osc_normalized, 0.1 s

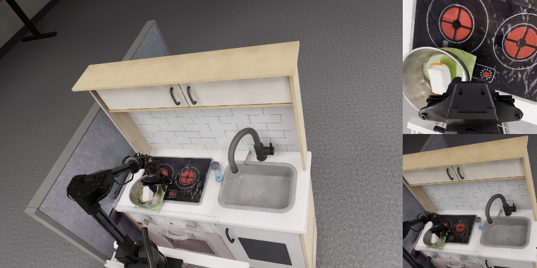R 249 70 122, -3 13 -99, 28 -95 -13, 25. Camera -187 -507 952, 58 42 -70, 28 -91 -31

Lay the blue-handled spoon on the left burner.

[0.013, -0.007, 0.040, -0.004, -0.015, 0.001, -0.03]
